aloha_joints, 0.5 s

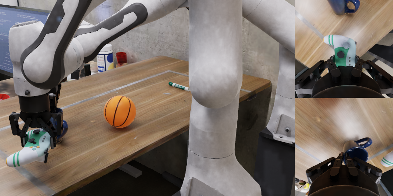R joints 39 57 7 -63 -3 129 132, 583 319 97, 9 15 -98, -74 68 4, 8. L joints 29 5 1 -145 0 151 31, 400 481 99, 0 1 -100, -73 -69 0, 64. Camera -409 920 579, 63 -68 -37, -73 -68 0
[0.504, 0.096, 0.016, -2.531, 0.003, 2.628, 0.547, 0.75, 0.684, 0.989, 0.116, -1.092, -0.051, 2.243, 2.304, 0.09]

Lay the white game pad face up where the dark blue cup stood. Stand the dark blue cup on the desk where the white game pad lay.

[0.504, 0.096, 0.016, -2.531, 0.003, 2.628, 0.547, 0.28, 0.680, 0.995, 0.120, -1.084, -0.054, 2.244, 2.307, 0.00]
